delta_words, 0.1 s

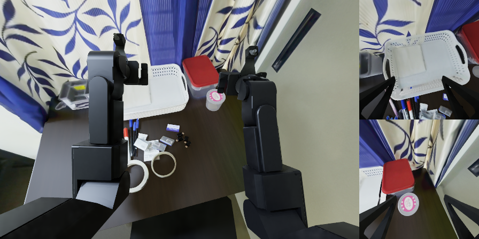R 199 376 384, 1 55 83, 100 0 -1, 99. L -173 372 388, 1 82 58, 100 0 -1, 99. Base. Camera 553, 0 86 50, 100 0 0

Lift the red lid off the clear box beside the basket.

R right 0 L tipaway 0 close 1 B510502498
